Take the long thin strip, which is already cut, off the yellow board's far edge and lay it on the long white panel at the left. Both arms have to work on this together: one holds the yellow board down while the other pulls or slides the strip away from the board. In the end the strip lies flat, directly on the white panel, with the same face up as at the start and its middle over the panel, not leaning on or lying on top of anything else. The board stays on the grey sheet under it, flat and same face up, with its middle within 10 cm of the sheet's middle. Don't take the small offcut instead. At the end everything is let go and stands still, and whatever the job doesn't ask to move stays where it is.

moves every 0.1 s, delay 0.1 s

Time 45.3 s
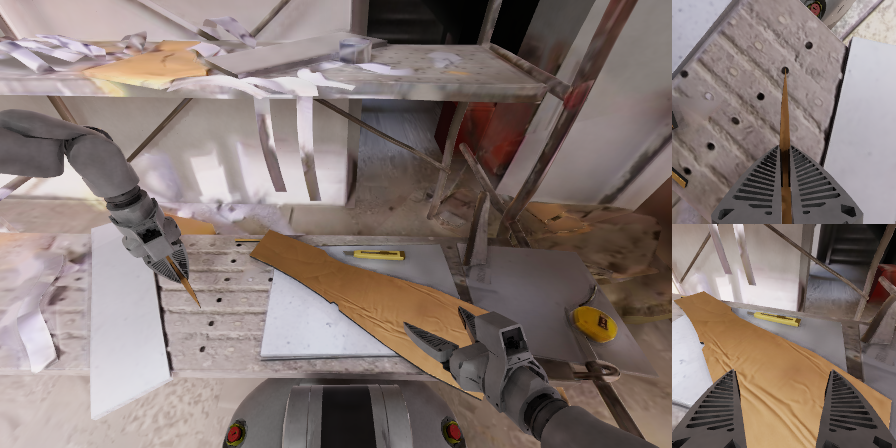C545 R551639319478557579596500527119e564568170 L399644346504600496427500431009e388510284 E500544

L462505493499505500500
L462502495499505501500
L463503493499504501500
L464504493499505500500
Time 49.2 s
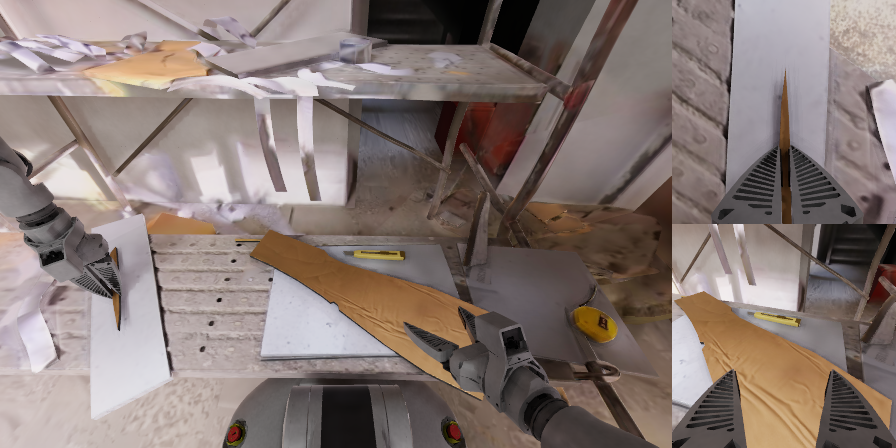C545 R551639319478557579596500527119e564568170 L361652339504600494418499443009e398521299 E500544

L500505503
L500504503e505506505
L500502504e505505505
L501499506
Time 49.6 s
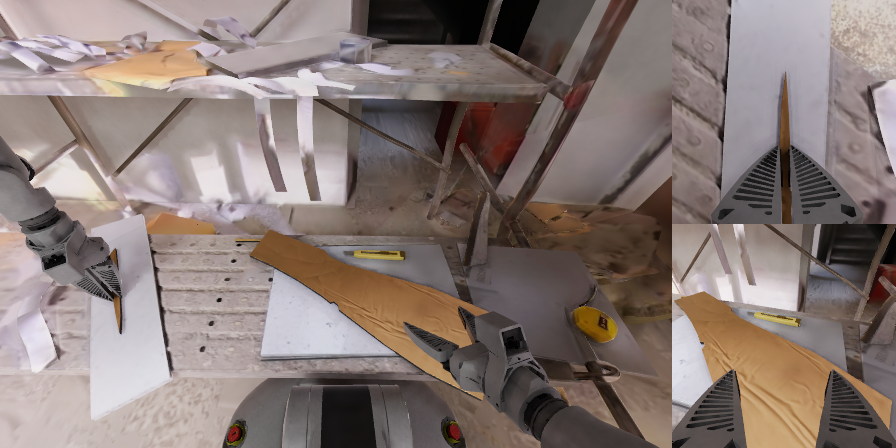C545 R551639319478557579596500527119e564568170 L361654339503600494418499443009e399522300 E500544

L501500503
hold
L500500503
L500500503
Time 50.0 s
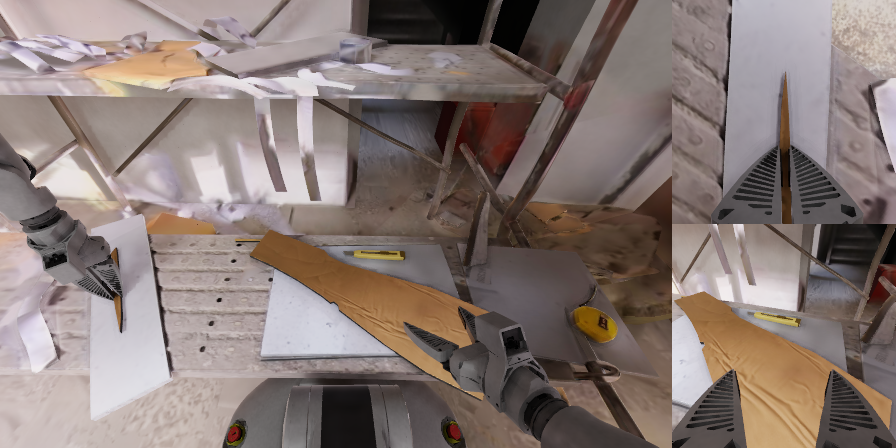C545 R551639319478557579596500527119e564568170 L361654339503600494418499443009e399522300 E500544

L500500503
hold
hold
hold
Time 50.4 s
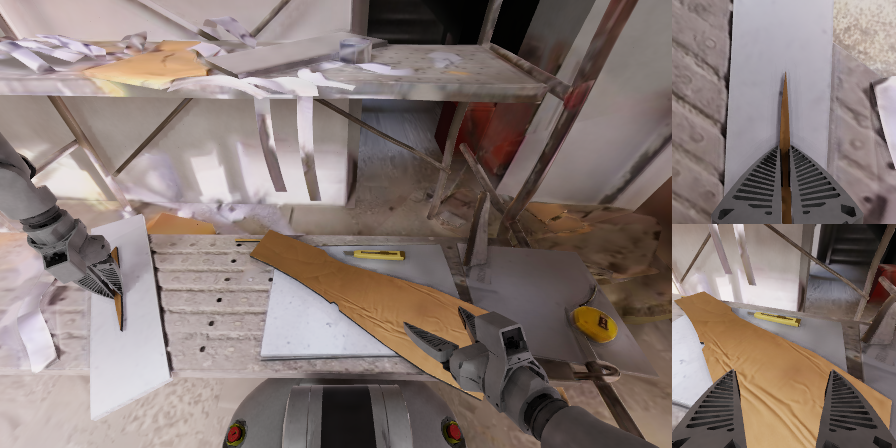C545 R551639319478557579596500527119e564568170 L361653340503600495418500443009e400522300 E500544

hold
L500500500500501500525
L500499499499501500525
L501494500500500499517e502497502
L500489499500500500505
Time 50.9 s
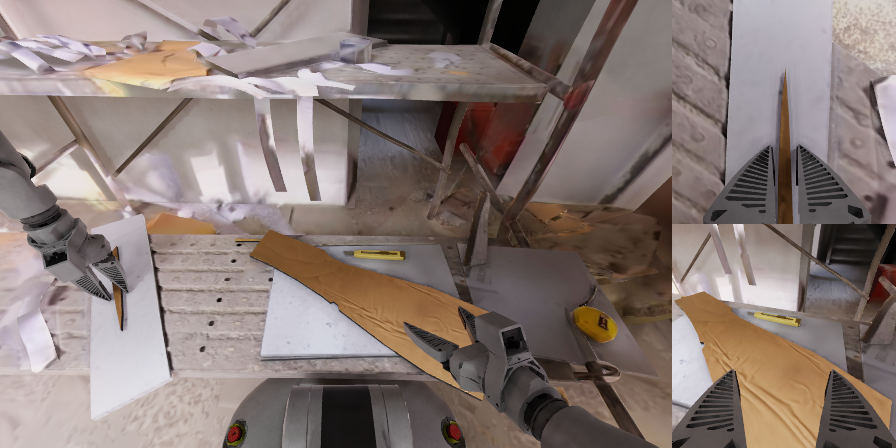C545 R551639319478557579596500527119e564568170 L361653339503600494417499444033e399521300 E500544

L502475503
L500465504
L501465502
L501468501
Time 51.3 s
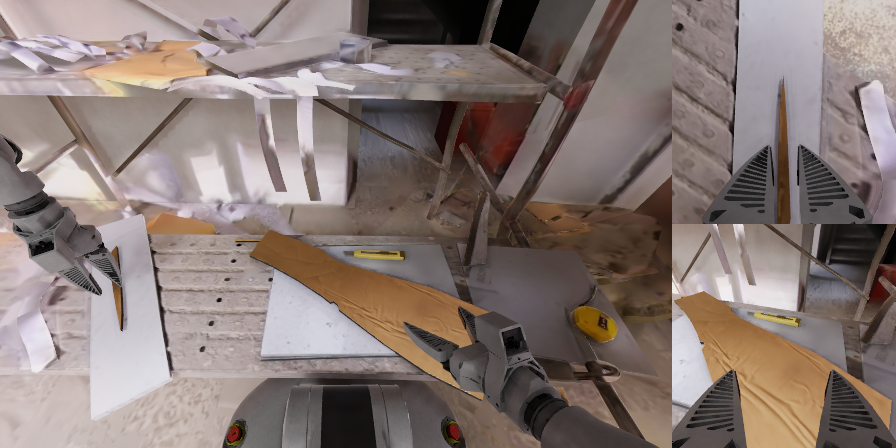C545 R551639319478557579596500527119e564568170 L361642340503600494417499444034e398514297 E500544

L501481501e500491498
L501493501e502499502
L503498502
L502499501
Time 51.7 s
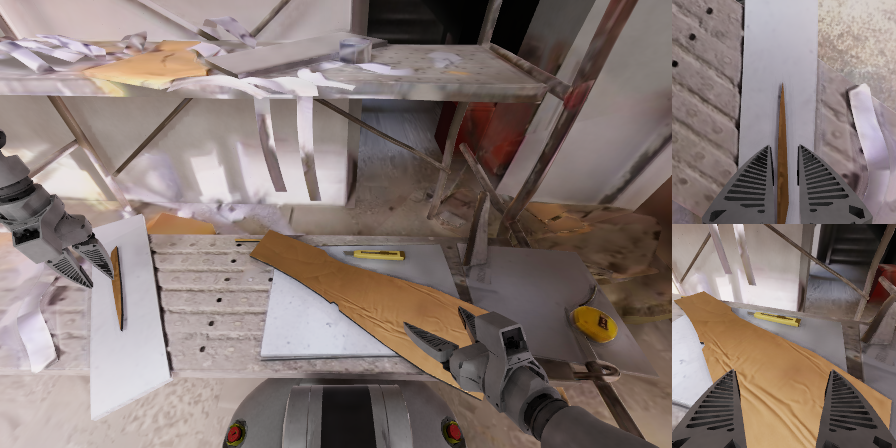C545 R551639319478557579596500527119e564568170 L361637340503600495417499444034e397510296 E500544

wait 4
B498502500
B494505500
B491509500
B488512500
B486514500
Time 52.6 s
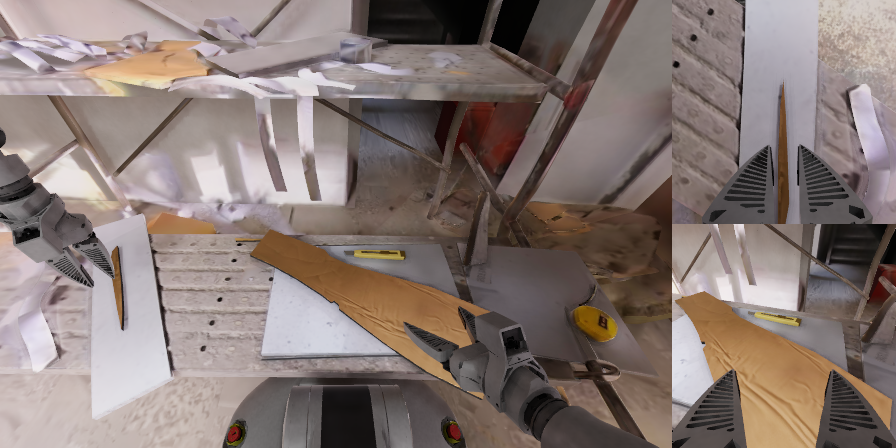C545 R551639319478557579596500527119e563568169 L361637340503600495417500444034e396510295 E500544

B485516500
B487512500
B491509500
B494506500
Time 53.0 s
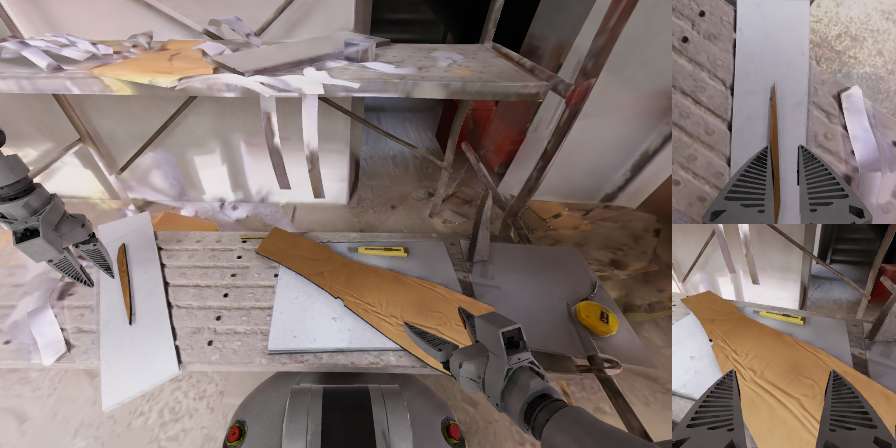C544 R550639317478557579596500527119e562568168 L360637339503600495417500444034e396510295 E500544

B496504500
hold
hold
hold
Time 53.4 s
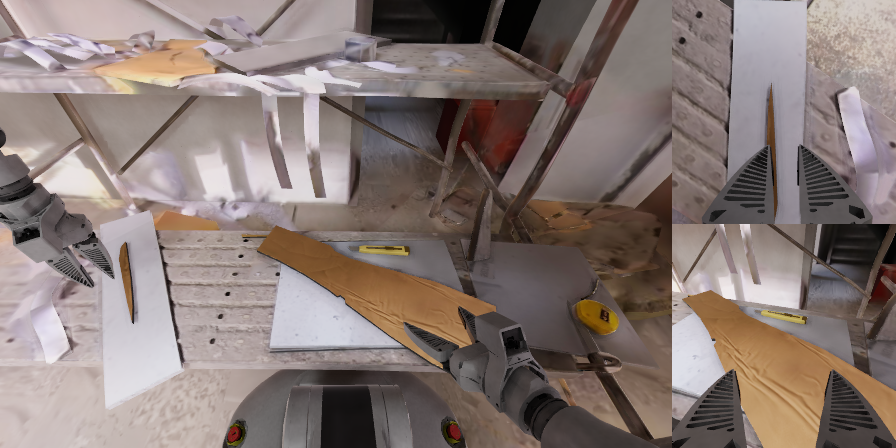C545 R550636317479557579597500526119e561564168 L360633341503600495417500445034e396506296 E500544

hold
hold
hold
hold
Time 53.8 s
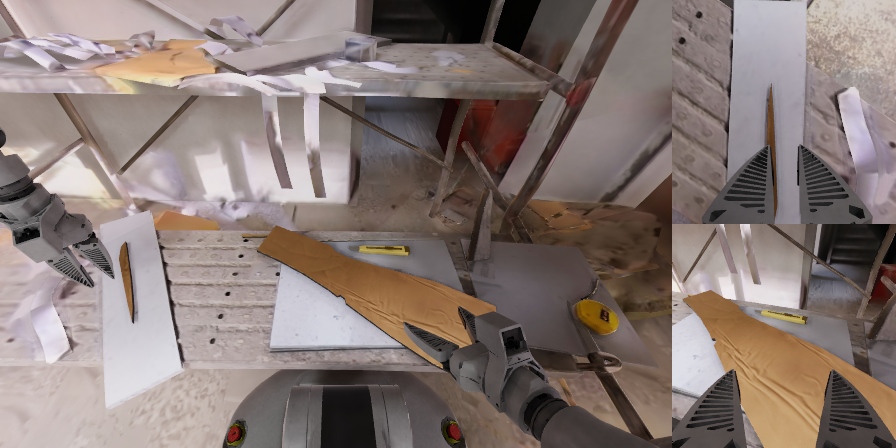C545 R550636317479557579597500526119e561564168 L360633341503600495417500445034e396506296 E500544

hold
hold
hold
hold
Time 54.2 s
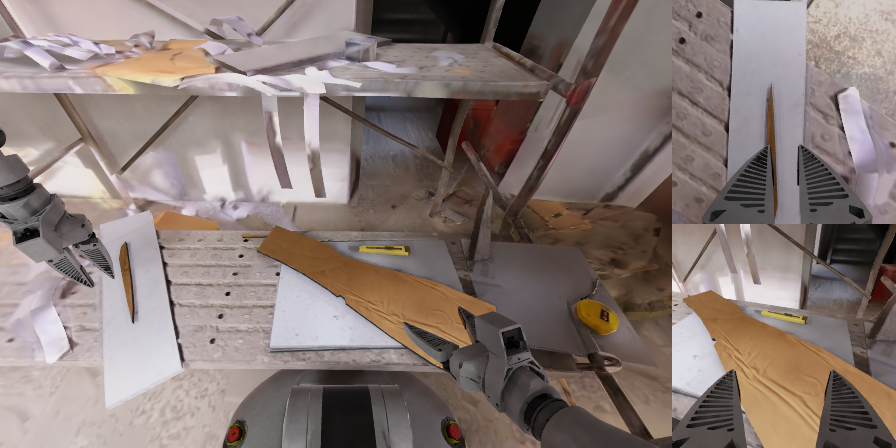C545 R550636317479557579597500526119e561564168 L361633341503600495417500445034e396506296 E500544

hold
hold
hold
hold
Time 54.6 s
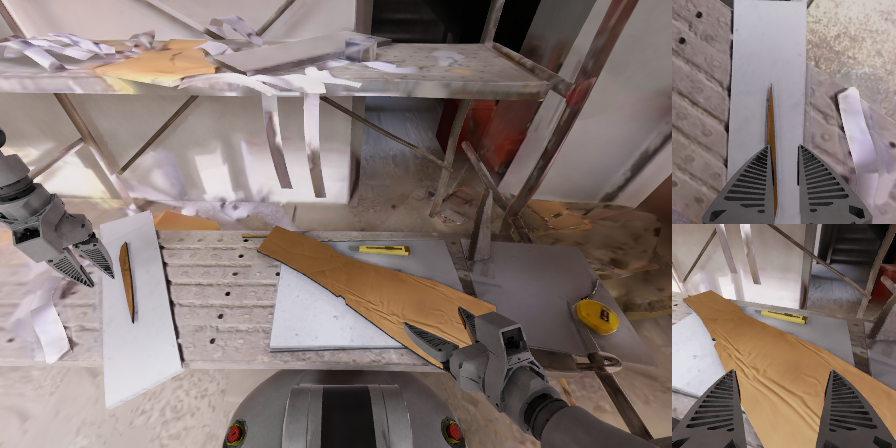C545 R550636317479557579597500526119e561564168 L361633341503600495417500445034e396506296 E500544

done
